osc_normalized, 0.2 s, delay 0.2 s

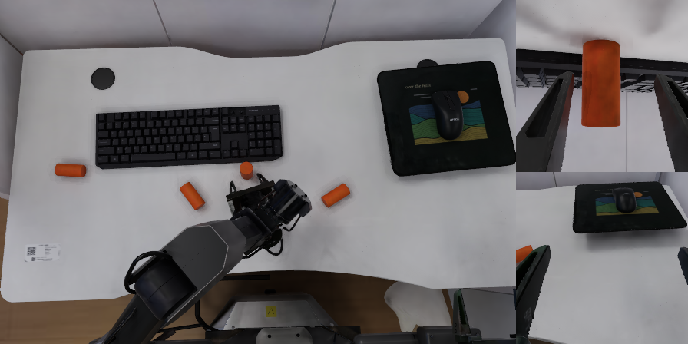R 132 -330 225, 99 1 -12, 1 -100 -1, 92. L 368 78 37, 65 21 -73, -30 95 1, 54. Camera 196 53 945, 21 0 -98, -1 -100 0

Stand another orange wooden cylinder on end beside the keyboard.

[0.000, 0.000, 0.000, 0.000, 0.000, 0.000, -1.00, 0.003, 0.332, 0.065, -0.049, 0.085, 0.278, -0.20]
